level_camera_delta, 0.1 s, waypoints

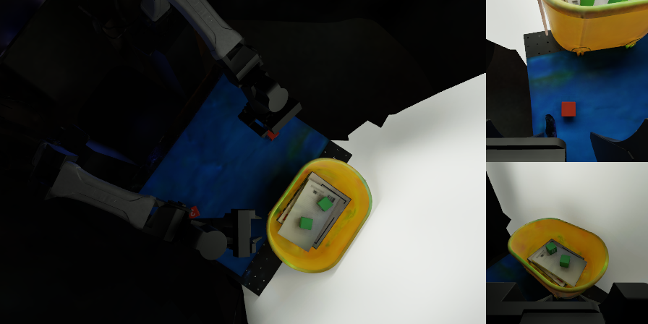R 37 888 -63, 89 46 1, 1 -1 -100, 42. L 63 983 232, 38 84 -40, -72 -1 -69, 72. Camera 1066, 0 99 11, 100 0 0

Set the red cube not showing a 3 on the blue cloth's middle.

R448496507496489507510 L508500489497499497501
